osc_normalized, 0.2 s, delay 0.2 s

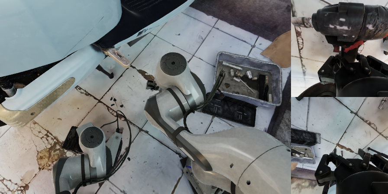R 351 -225 246, 23 -10 -97, 44 90 1, 89. L 243 166 78, 9 23 -97, -83 56 5, 57. Camera 52 -30 963, 38 -14 -92, -35 -94 0

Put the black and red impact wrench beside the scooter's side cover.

[-0.041, 0.084, -0.086, 0.015, 0.037, -0.073, -1.00, 0.001, -0.053, -0.005, -0.002, -0.003, -0.103, 0.62]
